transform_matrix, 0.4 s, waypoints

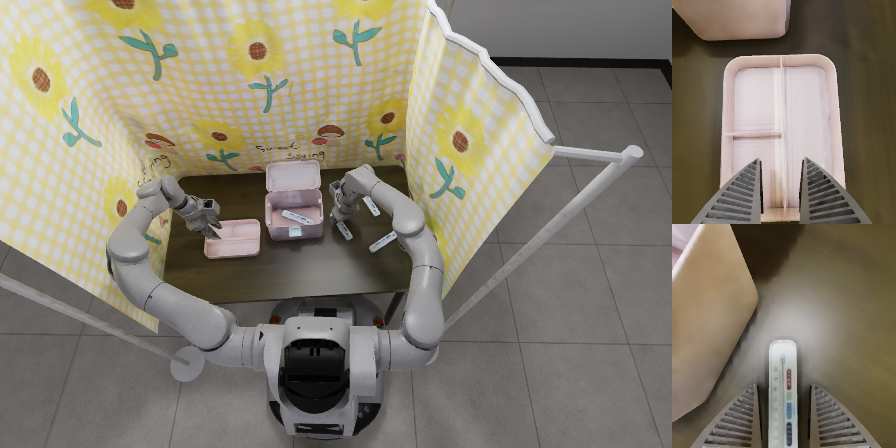R 601 -47 25, 15 13 -98, 54 -84 -2, 49. L 508 423 85, 3 -26 -97, -100 -9 0, 39. Camera -155 -40 1425, 47 0 -88, 2 -100 1
right matrix: 0.825 0.545 0.149 0.601 0.531 -0.838 0.125 -0.047 0.193 -0.024 -0.981 0.025; gripper: 0.049
left matrix: 0.087 -0.996 0.026 0.508 -0.961 -0.091 -0.259 0.423 0.261 -0.002 -0.965 0.085; gripper: 0.039

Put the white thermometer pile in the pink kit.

right matrix: 0.825 0.545 0.149 0.602 0.531 -0.838 0.124 -0.047 0.192 -0.023 -0.981 0.018; gripper: 0.015
left matrix: 0.096 -0.995 0.027 0.508 -0.961 -0.099 -0.259 0.424 0.260 -0.001 -0.965 0.085; gripper: 0.040
